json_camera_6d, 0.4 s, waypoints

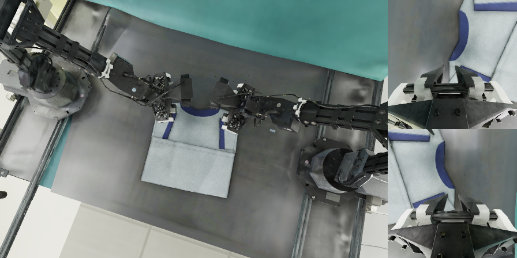R 110 -65 801, -33 -5 94, 36 -93 8, 31. L -68 -93 810, 36 6 93, 6 99 -9, 28. Camera 804, 1 -23 -97
{"right": {"position": [0.110, -0.065, 0.801], "rotation": [-0.871, -0.367, -0.328, 0.361, -0.929, 0.080], "gripper": 0.031}, "left": {"position": [-0.068, -0.093, 0.810], "rotation": [0.930, -0.089, -0.356, 0.063, 0.994, -0.085], "gripper": 0.028}}

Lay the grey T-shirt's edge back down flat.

{"right": {"position": [0.112, -0.061, 0.815], "rotation": [-0.878, -0.370, -0.305, 0.365, -0.928, 0.075], "gripper": 0.032}, "left": {"position": [-0.072, -0.090, 0.821], "rotation": [0.935, -0.083, -0.344, 0.058, 0.995, -0.082], "gripper": 0.028}}
